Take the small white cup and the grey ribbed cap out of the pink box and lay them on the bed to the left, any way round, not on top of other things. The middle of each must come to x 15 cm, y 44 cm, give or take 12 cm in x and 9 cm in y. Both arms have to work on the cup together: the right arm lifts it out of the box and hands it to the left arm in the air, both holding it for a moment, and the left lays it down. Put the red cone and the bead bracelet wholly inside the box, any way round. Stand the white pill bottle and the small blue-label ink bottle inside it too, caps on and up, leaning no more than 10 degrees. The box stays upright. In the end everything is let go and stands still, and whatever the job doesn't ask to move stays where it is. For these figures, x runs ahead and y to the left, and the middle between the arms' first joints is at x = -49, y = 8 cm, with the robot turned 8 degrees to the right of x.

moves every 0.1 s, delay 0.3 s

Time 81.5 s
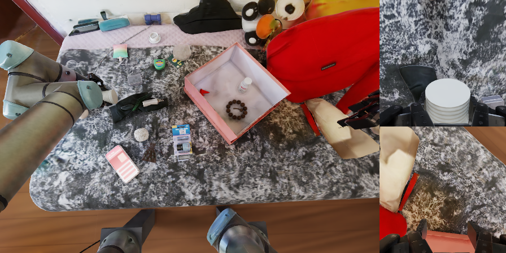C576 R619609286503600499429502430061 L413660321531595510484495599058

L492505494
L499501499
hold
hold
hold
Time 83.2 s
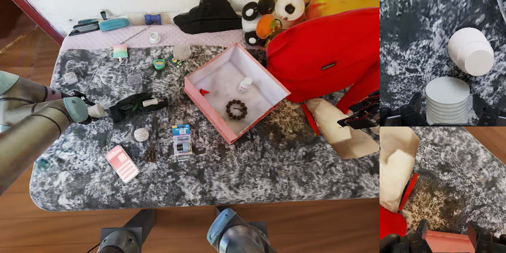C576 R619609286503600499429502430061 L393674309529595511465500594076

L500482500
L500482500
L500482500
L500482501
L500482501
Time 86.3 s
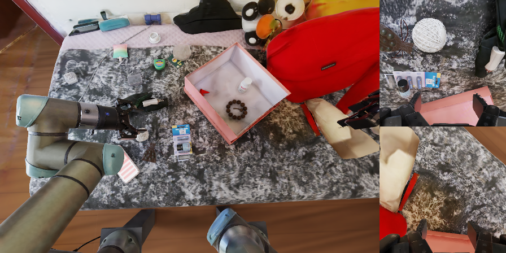C576 R619609286503600499429502430061 L460646291563576518480494598076

L561530458497504496500
L554525456497504496500
L542519460497504496500
L525512473498503498500
L511506487
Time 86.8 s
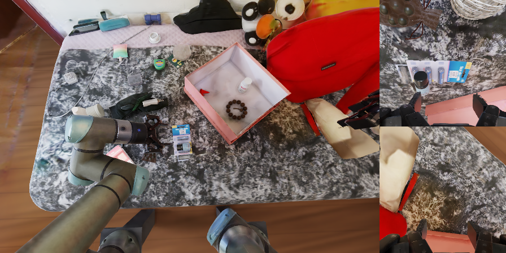C576 R619609286503600499429502430061 L485657278568572512485497599076

L502502496
hold
hold
hold
L502506500499499500474
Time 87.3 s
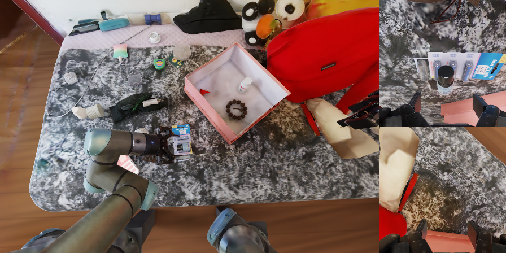C576 R619609286503600499429502430061 L494661269570571508489500599076

L505511500499499500474
L508516500500500500475
L508516500500500500490
L508515500
L507514500
L507512500
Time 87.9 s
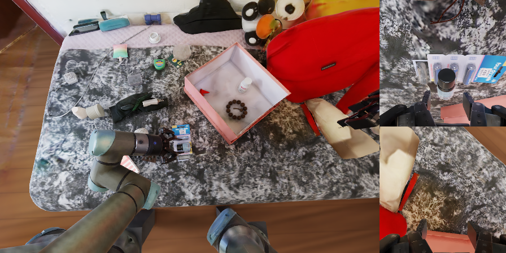C576 R619609286503600499429502430061 L495665270570571508488500599050

L505509500
L504507500
L503506501
L503506501500500500460
L502504501500500500460
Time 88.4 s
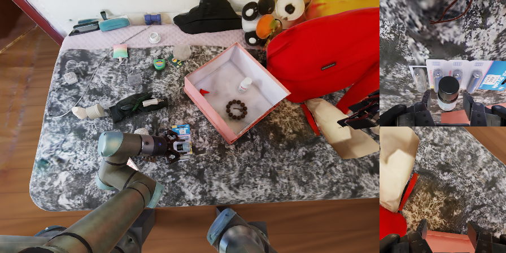C576 R619609286503600499429502430061 L498670269570571508488500599050

L501502500500500500460
L501501500500500500466
L500500500500500500470
L500501500500500500470
L499495500500500500470
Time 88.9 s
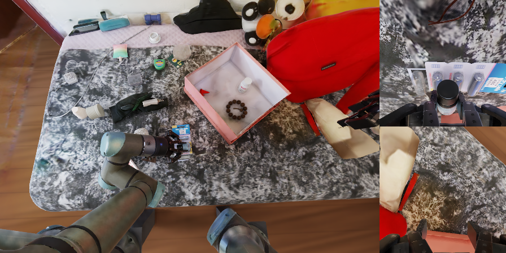C576 R619609286503600499429502430061 L499672270570571508488500599030

L498488500
L497483500
L497482500
L497483500
L498488500
L499495500
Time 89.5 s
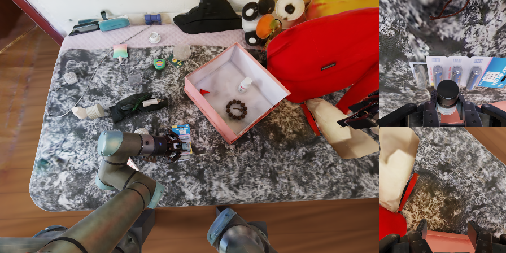C576 R619609286503600499429502430061 L498668270570571508488500599030

hold
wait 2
L503497506503502501490
L509487523510505505490
L519471546520509511490
L527450562529512516490
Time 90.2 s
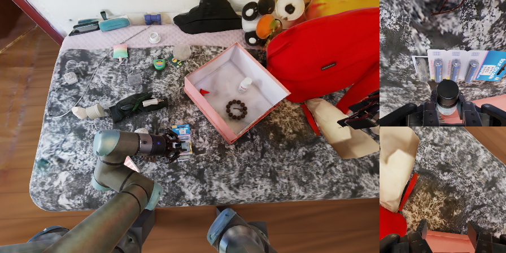C576 R619609286503600499429502430061 L498665270570571508488500599030

L531431567534515520490
L529415561534516521490
L524409550532515520490
L517417535526512516490
L510442520517507511490
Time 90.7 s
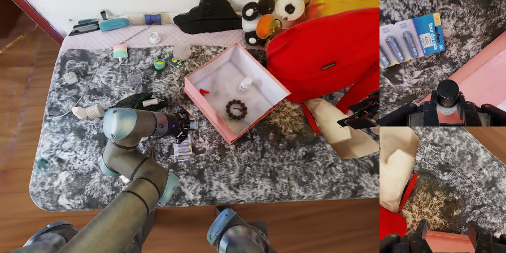C576 R619609286503600499429502430061 L507646292556579525508464593030

L504472508507503505490
L501492501
hold
hold
hold
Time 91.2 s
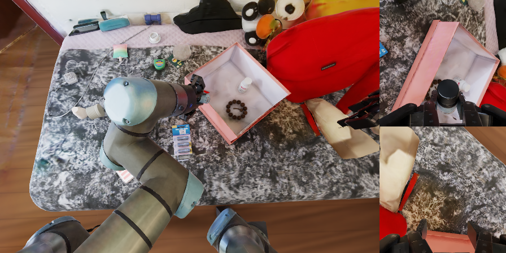C576 R619609286503600499429502430061 L513619304545579542529443576030

L502502505501501502490
L507510518504502507490
L514523536508505515490
L521537551511508524490
L527548561513512531490
L531556566515514536490
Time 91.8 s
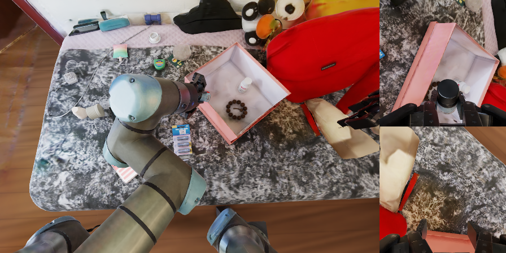C576 R619609286503600499429502430061 L514621308542580543534442574030

L533562566515516539490
L533565560514517540490
L533564552511517540490
L530559542510515538490
L526551532508513533490
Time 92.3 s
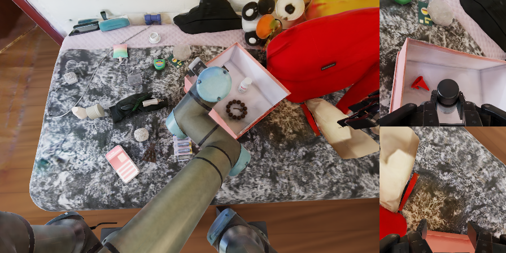C576 R619609286503600499429502430061 L526644336509583556574457552030

L520541521506510526490
L513526512503507517490
L506513505501503508490
L501504501
hold
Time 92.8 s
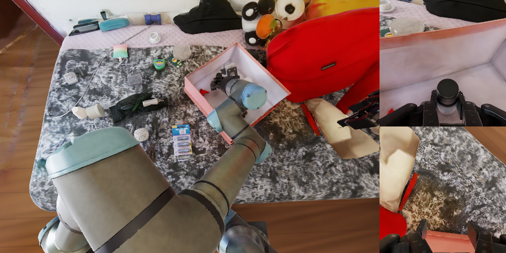C576 R619609286503600499429502430061 L538666352481572567595496531030

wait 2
L500506500
L500510500
L500509500
L500506500
L500505500
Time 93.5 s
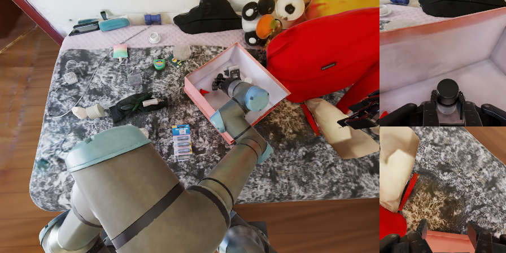C576 R619609286503600499429502430061 L539669353479571567596500529030

L500506500500500500519
L499505499500500500519
L499503499500500500519
L499502499500500500512
L500500500
